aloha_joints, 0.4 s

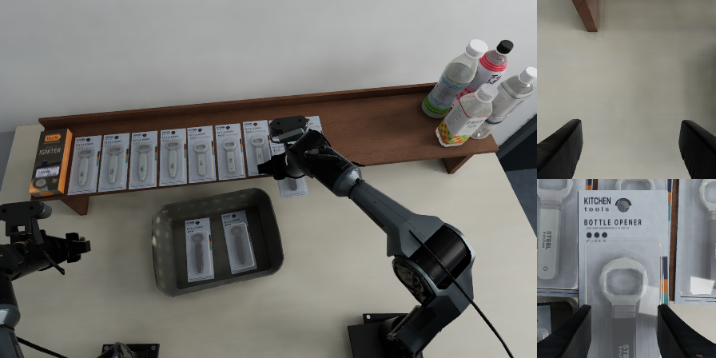R joints 33 104 -87 -12 60 34, 384 -102 185, 38 2 -93, 6 -100 0, 46. L joints 37 66 -48 -15 56 36, 241 393 203, 44 0 -90, 2 -100 0, 67. Camera -3 9 902, 45 -7 -89, -11 -99 2
[0.653, 1.151, -0.845, -0.261, 0.979, 0.626, 0.67, 0.572, 1.821, -1.527, -0.204, 1.039, 0.586, 0.46]

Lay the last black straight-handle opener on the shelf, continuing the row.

[0.653, 1.151, -0.845, -0.261, 0.979, 0.626, 0.67, 0.410, 1.807, -1.527, -0.139, 1.009, 0.417, 0.40]
